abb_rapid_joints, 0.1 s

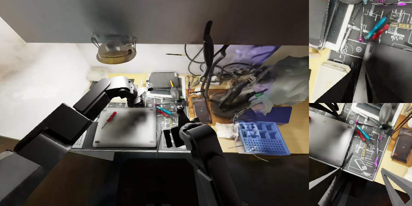R joints 16 -1 22 -126 7 1 86, 360 -71 130, 40 15 -90, 33 -94 -1, 99. L joints 28 -22 -38 79 34 -47 -68, 526 94 64, 9 -36 -93, -97 -24 0, 21. Torso joints 40. Base. Camera 219 26 594, 50 0 -87, 0 -100 1
T_ROB_R: MoveAbsJ [16.2,-1.5,22.3,-125.7,7.0,0.8,85.6], vmax, fine, tool0;
T_ROB_R: g_MoveTo 99.0;
T_ROB_L: MoveAbsJ [28.1,-22.5,-38.4,78.7,33.7,-46.8,-67.9], vmax, fine, tool0;
T_ROB_L: g_MoveTo 20.7;
Set_torso [40.0];
Set_base [0.0,0.0,0.0];

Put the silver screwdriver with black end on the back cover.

T_ROB_R: g_MoveTo 98.8;
T_ROB_L: MoveAbsJ [32.5,-19.4,-41.7,73.2,32.9,-50.4,-66.0], vmax, fine, tool0;
T_ROB_L: g_MoveTo 20.1;
